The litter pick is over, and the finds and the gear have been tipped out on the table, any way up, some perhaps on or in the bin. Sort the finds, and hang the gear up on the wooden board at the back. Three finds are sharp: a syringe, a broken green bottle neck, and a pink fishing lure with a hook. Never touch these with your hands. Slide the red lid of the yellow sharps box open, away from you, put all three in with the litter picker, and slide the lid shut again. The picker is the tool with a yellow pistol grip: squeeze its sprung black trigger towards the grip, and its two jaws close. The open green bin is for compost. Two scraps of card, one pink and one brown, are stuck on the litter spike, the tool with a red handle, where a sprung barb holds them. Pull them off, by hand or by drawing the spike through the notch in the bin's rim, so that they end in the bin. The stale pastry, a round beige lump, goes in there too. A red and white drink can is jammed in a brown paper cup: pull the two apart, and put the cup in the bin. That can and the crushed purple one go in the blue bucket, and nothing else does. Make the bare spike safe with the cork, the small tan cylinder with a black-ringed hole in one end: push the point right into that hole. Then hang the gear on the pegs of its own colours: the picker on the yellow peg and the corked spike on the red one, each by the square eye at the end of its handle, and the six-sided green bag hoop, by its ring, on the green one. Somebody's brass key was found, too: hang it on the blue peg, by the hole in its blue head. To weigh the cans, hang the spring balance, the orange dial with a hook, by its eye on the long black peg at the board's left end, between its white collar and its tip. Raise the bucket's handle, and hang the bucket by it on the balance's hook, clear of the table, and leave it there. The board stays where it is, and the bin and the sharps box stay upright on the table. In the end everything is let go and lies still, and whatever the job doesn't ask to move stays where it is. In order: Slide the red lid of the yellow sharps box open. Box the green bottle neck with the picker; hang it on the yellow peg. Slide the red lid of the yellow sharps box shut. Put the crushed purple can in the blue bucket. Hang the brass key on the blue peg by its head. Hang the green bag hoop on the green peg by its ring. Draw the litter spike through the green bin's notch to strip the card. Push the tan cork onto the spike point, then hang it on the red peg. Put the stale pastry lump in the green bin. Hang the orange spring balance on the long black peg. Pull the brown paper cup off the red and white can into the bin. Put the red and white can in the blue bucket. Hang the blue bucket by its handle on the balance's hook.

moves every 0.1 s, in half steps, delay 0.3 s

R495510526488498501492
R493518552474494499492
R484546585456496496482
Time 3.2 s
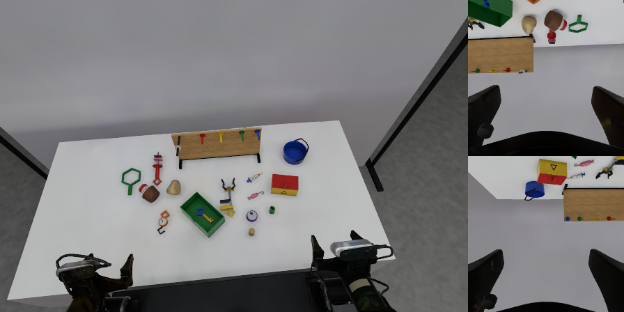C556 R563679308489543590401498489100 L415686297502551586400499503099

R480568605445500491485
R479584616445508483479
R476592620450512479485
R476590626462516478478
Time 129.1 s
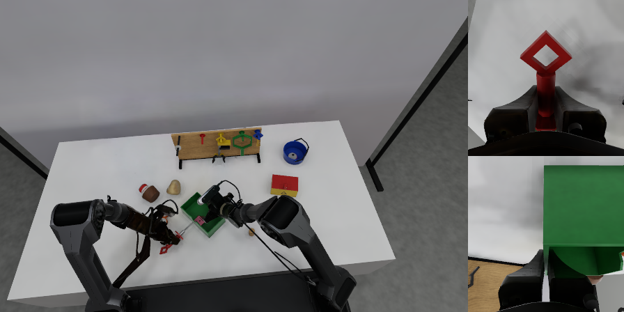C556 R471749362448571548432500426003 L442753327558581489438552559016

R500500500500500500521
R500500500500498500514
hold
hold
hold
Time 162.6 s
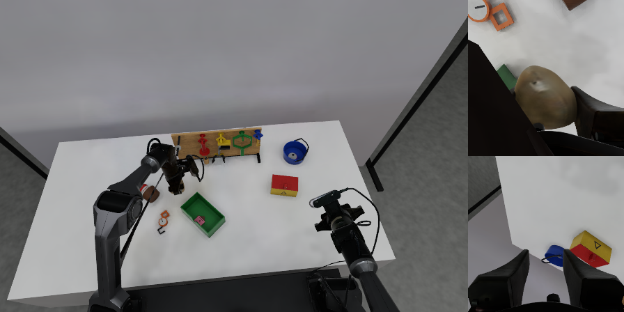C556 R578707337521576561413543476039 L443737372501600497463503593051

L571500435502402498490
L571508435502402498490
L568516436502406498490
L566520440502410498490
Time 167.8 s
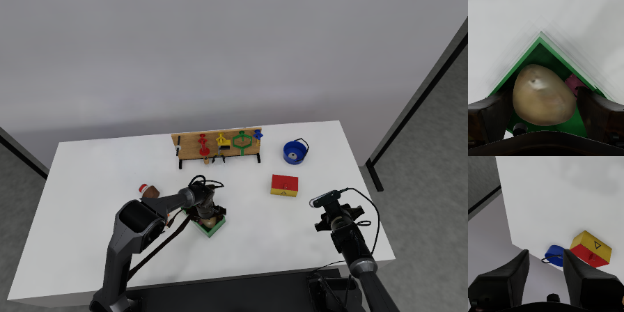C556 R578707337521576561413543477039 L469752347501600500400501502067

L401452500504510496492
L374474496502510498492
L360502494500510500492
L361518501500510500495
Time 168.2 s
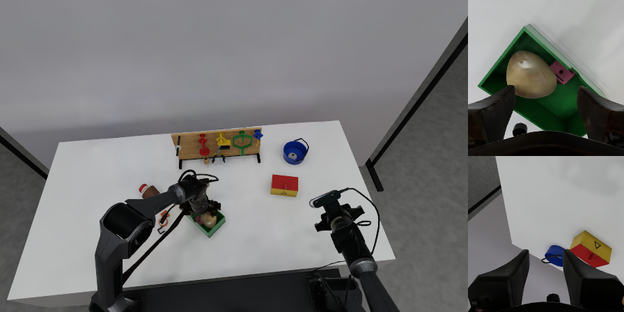C556 R578707337521576561413543477039 L460741348502600503400501503064

L373532500500508500500
L383542501498506500500
L415536502
L442532500498504498500
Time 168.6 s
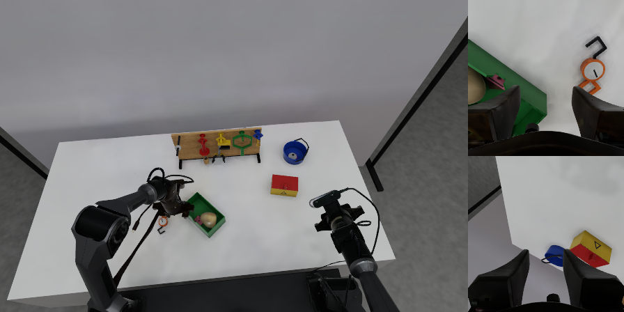C556 R578707337521576561413543477039 L436744347501600500400501507056

L474518497
L492508499
hold
L504502498
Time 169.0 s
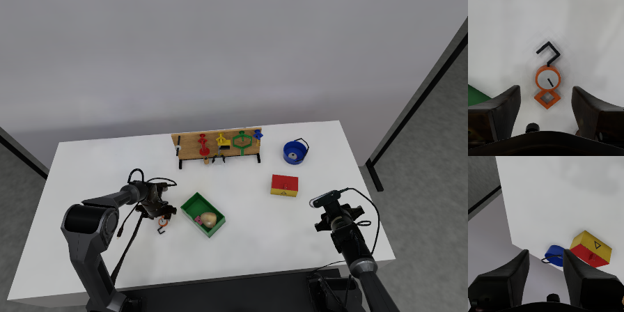C556 R578707337521576561413543477039 L424749347501600500400501508056

L504502498
L504502498
hold
hold
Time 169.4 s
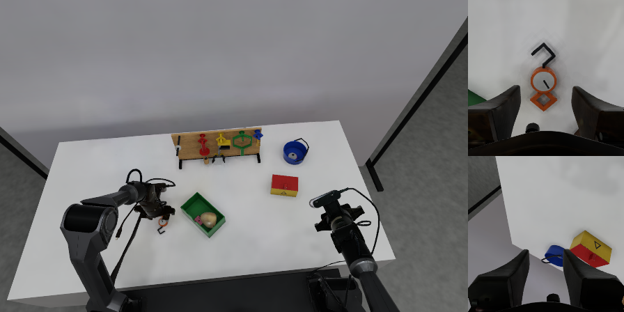C556 R578707337521576561413543477039 L423749347501600500400501509056

hold
hold
L500510500
L500520500
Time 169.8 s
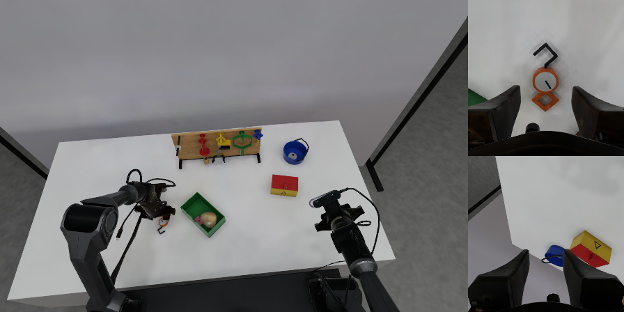C556 R578707337521576561413543477039 L424750347502600499400502509056

L500532500
L502540500
L502542502
L500540502
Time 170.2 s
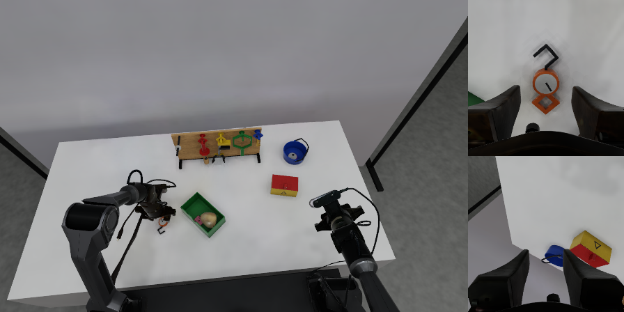C556 R578707337521576561413543477039 L424752347502600499400502509056

L498528502
L498520502
L498510502
L498504502
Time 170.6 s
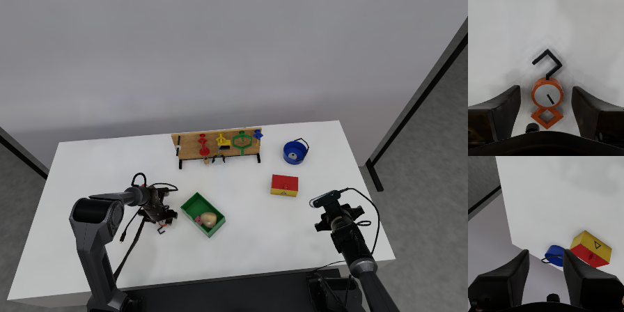C556 R578707337521576561413543477039 L424759346502600499400502509056

hold
hold
hold
L498500500500500502469
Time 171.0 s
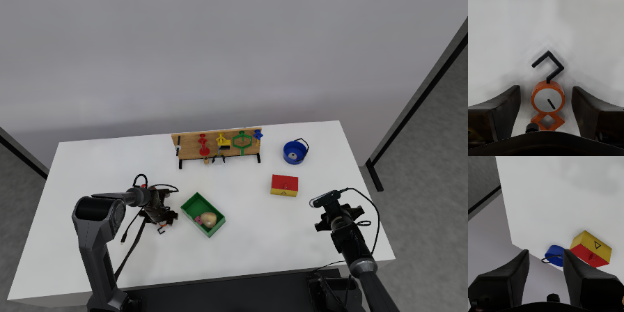C556 R578707337521576561413543477039 L424760347502600499400503509056

L498500500500500502469
L498486500500500502484
L498472500500500500492
L500450498498500500492
L500434500500500500492
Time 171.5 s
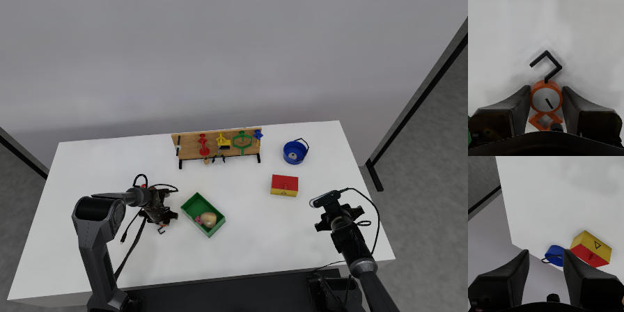C556 R578707337521576561413543477039 L424760347502600499400502509033

L500440500
L502450504
L504466504
L503478506
